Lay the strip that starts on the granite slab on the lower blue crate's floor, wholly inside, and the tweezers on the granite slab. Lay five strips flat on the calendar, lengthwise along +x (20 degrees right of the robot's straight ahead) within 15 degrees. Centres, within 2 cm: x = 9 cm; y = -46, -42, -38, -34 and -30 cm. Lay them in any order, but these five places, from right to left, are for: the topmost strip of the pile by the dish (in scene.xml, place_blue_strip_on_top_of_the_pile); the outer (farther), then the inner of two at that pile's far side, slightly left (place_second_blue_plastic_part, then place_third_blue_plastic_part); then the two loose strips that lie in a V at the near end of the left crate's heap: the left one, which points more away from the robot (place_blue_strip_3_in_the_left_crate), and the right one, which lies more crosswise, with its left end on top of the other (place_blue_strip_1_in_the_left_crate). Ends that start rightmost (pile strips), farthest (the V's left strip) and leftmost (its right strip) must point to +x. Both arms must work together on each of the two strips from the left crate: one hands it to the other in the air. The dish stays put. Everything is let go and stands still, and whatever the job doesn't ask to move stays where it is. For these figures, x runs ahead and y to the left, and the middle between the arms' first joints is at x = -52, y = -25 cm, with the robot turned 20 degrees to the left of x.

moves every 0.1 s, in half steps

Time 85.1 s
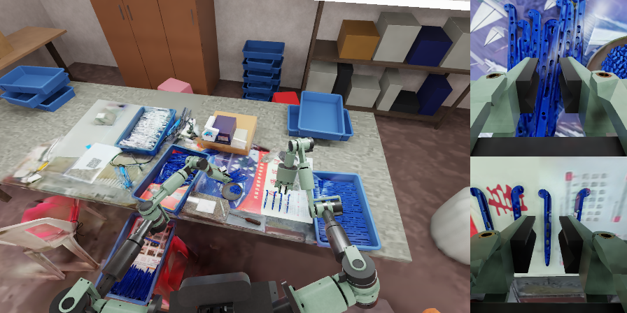C549 R555785427498599490597500476021e582746379 L481793458552581528543503410019e403718365

L500500500
hold
hold
hold
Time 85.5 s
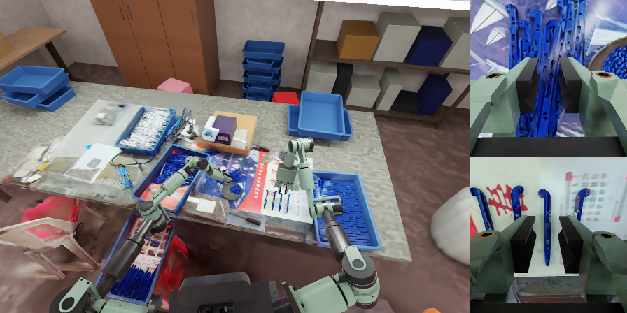C549 R555785427498599490597500476021e582746379 L481793459552581528543504410019e404718365

hold
L500500500500500500481
L500500500500500500481
L500500500500500500491
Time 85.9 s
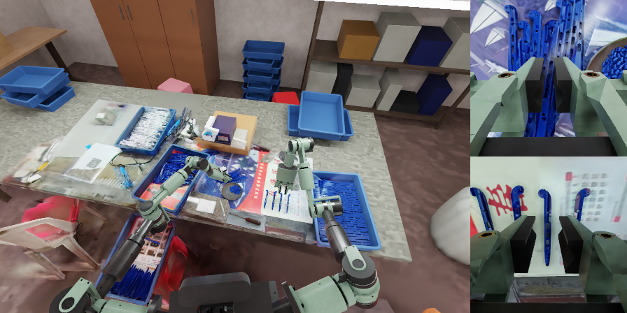C549 R555785427498599490597500476021e582746379 L481793458552580528543503410009e404718365

L499502499500500500492
L500500500500500500492
L499494501
L500488500
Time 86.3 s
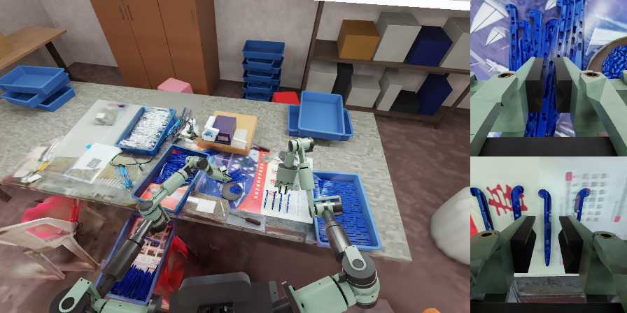C549 R555785427498599490597500476021e582746379 L481793458552581528543503410009e404718365

L499480501
L500474500
L499476501
L499480501
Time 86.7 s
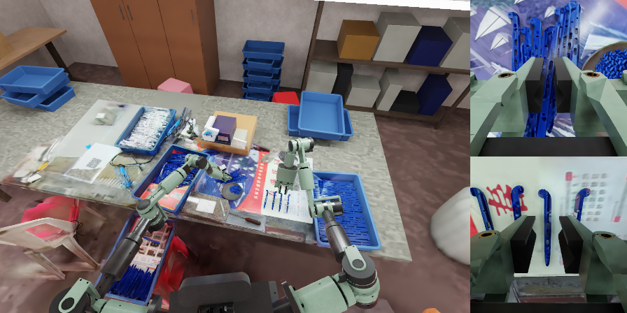C549 R555785427498599490597500476021e582746379 L481789458552581527543503410009e401717366

L500488500
hold
hold
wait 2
R489498499503504503500 L506492492501498501492
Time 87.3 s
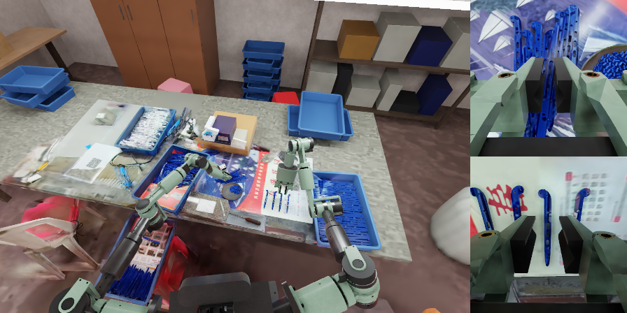C549 R555785427497599490597500476021e581746379 L481788457552581528543503410009e399716367

R477496499504510504500 L511486482503496500492
R452490497505520509500 L518476460508492503492
R432484496507526510500 L523472439511486506492
R415482495509532513506 L524472419516482509492
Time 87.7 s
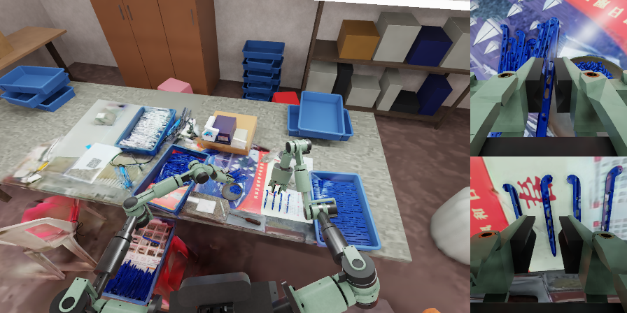C549 R543782426489599495591508459022e575748377 L486782447546580537553509416009e387715368

R404480498510538518506 L527472404518478511492
R400478496510538518506 L524476401521478511492
R400478496512538516500 L527478398521476511492
R411480497511532515500 L530480411518478511492
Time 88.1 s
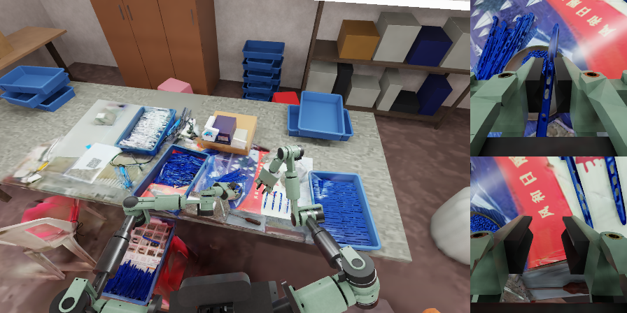C549 R524778426478597507575521437027e562751372 L490778428532578554566522428009e387714368

R424482496509528513500 L537484421516482509492
R446488497505520509500 L542492457511486506492e580510485
R468494497503510506500 L546498488507492505492e573508483
R486498499503506503500 L546504512
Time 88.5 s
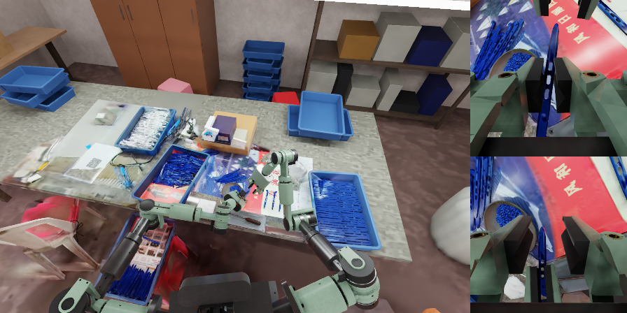C549 R512775425473595516562530428027e554753367 L501776418522574563572532438009e404716365

L545508527
L533506522
L518502514
L508502506
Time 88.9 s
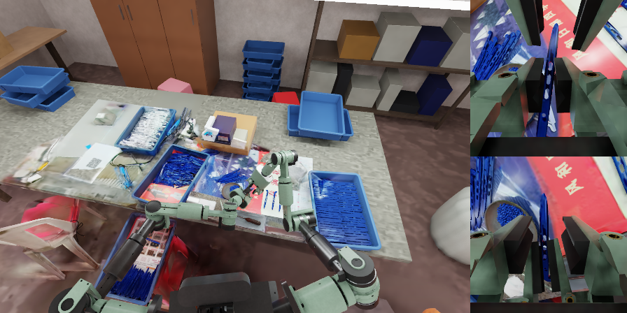C549 R512775425473595516562530427027e554754367 L506777422522574564572532439009e410715364

hold
hold
hold
R498504504
R497508508499498499500
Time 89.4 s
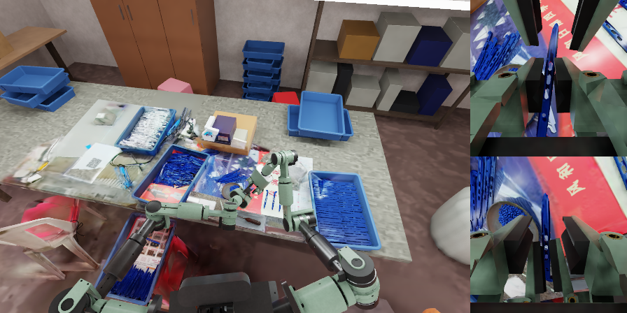C549 R512775426473595516562530427027e554754367 L506777422522574564572532439009e410715364

R497514508
R497520508
R498518507
R498512504
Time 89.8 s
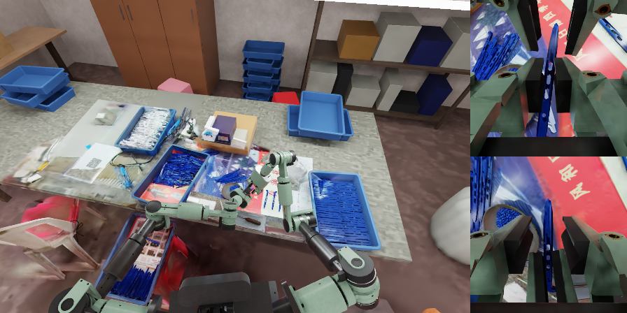C549 R511779428473595516562530428027e554754366 L506777422522574564572532438009e410715364

R499506501500498500473
R500502500500500500473
R500500500500500500485
R500500500500500500493
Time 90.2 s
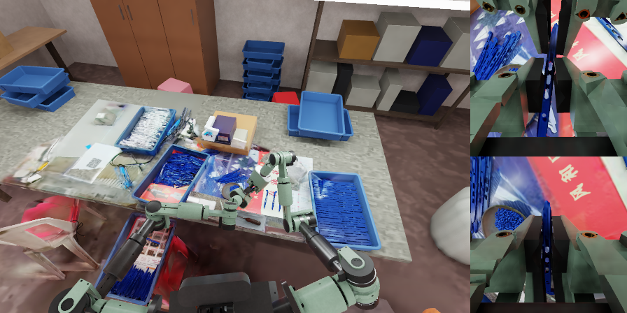C549 R511779428473595516563529428008e554755366 L506777423522574564572532438009e410715364

R500500500500500500493
R500500500500500500493
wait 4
L500500500500500500514
L500498500500500500512
L500500500500500500510
hold
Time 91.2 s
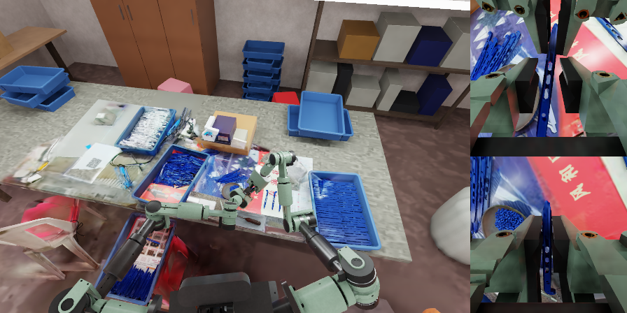C549 R511779428473595516563529428008e554755366 L506777422522574564572532438019e410715364

hold
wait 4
L499494496
L496490493
L482484486499498499500
